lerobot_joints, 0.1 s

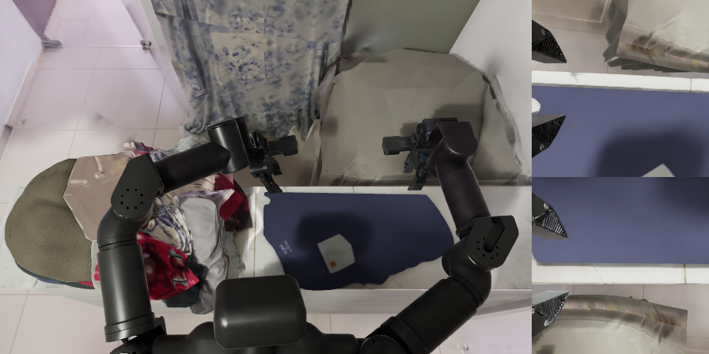R joints 89 -123 -93 -61 3 4 96, 513 -478 88, -12 -4 -99, 99 -1 -12, 60. L joints 72 166 71 -77 66 45 -46, 510 -54 83, -4 -38 -92, -100 0 4, 60. Camera 20 -28 1103, 45 1 -89, 0 -100 -1
{"right_j1.pos": 89.0, "right_j2.pos": -123.4, "right_j3.pos": -93.0, "right_j4.pos": -60.9, "right_j5.pos": 2.9, "right_j6.pos": 4.1, "right_j7.pos": 95.5, "right_grip.pos": 58, "left_j1.pos": 71.6, "left_j2.pos": 165.9, "left_j3.pos": 71.4, "left_j4.pos": -76.8, "left_j5.pos": 65.6, "left_j6.pos": 45.0, "left_j7.pos": -45.8, "left_grip.pos": 58}

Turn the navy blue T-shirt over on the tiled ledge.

{"done": true}
